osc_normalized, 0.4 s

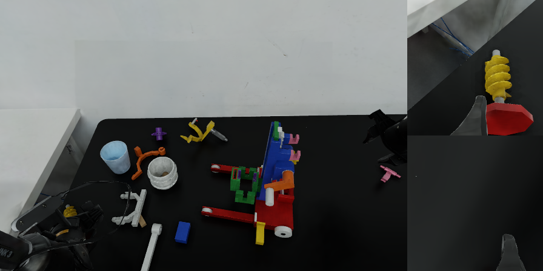R 399 -367 156, 38 0 -93, -85 -41 -34, 43. L 277 351 90, 66 43 -62, 62 -77 12, 75. Camera 20 25 635, 68 3 -73, -1 -100 -4

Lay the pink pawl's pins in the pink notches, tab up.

[0.000, -0.002, -0.003, 0.000, 0.000, 0.000, 0.13, 0.000, 0.004, -0.001, 0.006, 0.001, 0.004, -0.51]
